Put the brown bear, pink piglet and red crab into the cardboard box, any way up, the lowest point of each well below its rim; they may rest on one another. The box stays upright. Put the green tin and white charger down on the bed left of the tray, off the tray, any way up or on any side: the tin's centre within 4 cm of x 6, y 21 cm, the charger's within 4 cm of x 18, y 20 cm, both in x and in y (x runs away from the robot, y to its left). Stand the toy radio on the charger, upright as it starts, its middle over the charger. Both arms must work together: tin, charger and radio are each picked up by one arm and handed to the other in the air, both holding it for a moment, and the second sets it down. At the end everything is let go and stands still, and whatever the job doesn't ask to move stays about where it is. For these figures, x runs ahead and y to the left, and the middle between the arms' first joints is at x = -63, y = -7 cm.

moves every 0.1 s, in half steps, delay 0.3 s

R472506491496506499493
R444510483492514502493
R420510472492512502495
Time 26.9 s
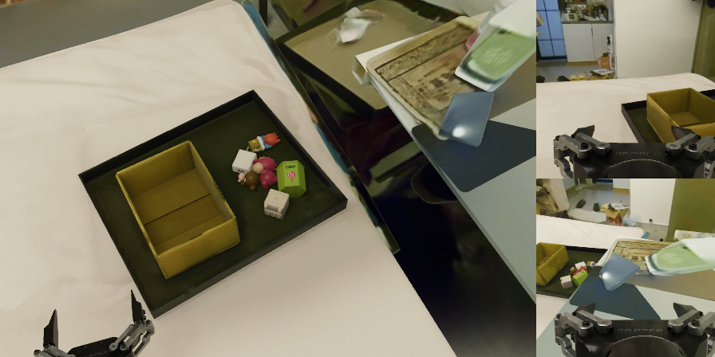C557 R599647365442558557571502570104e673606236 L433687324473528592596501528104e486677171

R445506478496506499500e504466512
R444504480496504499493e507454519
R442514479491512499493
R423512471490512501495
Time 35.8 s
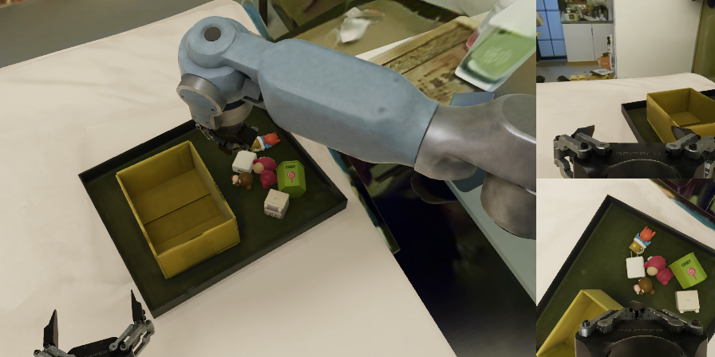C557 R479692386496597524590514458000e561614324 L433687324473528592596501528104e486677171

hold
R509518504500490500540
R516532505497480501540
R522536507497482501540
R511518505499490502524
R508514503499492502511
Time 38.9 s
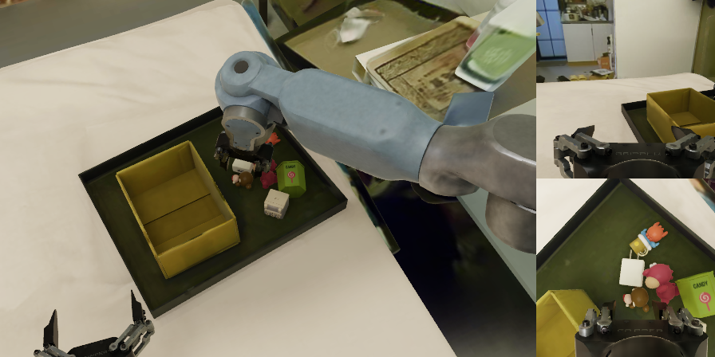C557 R483713390490597520597514479050e562620323 L433687324473528592596501528104e486677171

R501508498
R498502499500500500460
R498502499500500500460
R498502499500500500461
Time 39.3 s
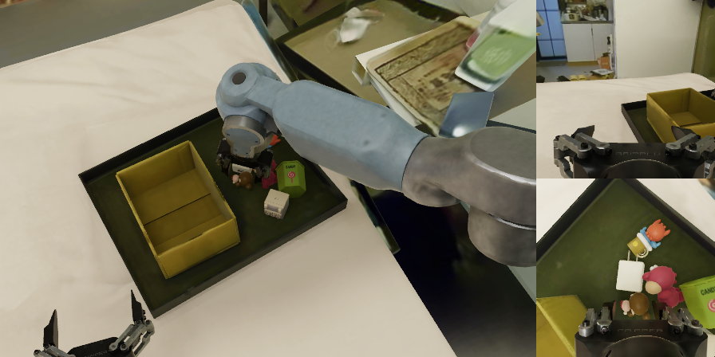C557 R484719392491598520597514478050e558622321 L433687324473528592596501528104e486677171

R499502497500500500468
R499502497500500500468
R499502497498498499468
R501484498
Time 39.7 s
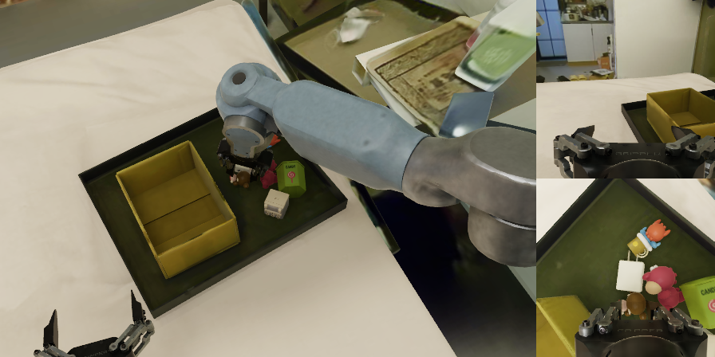C557 R483719392491598520597514478033e558622321 L433687324473528592596501528104e486677171

R501466498
R497438498
R494424494
R482422491507488500490
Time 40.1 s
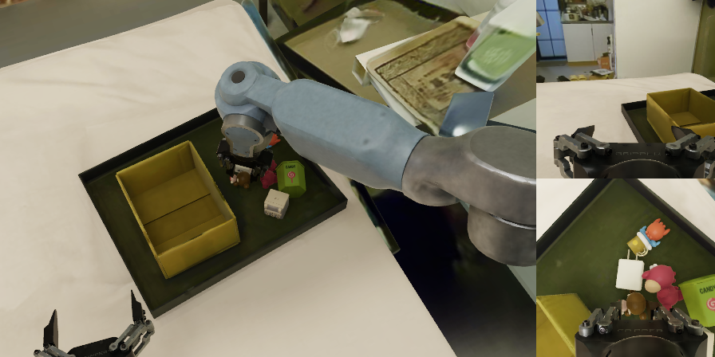C557 R484717391491598519597513478033e559621321 L433687324473528592596501528104e486677171

R473428487511476498490
R468430479513470494490
R465426480516470494490
R477454487509482497490
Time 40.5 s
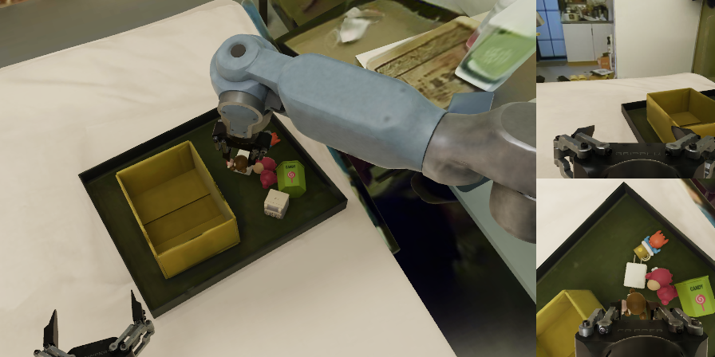C557 R482703390491597522598513483033e563616324 L433687324473528592596501528104e486677171

R492484495501494498490
R504502501
hold
hold
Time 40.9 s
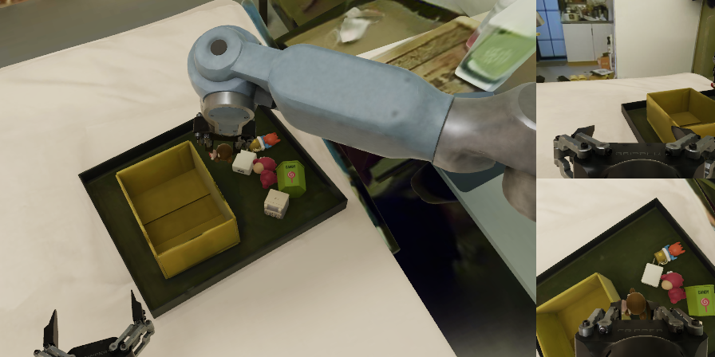C557 R477692387490596528599511500033e565611326 L433687324473528592596501528104e486677171

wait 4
R480500475504486498490
R461500453506472494490
R461500453505476496490
R462498456505476496490
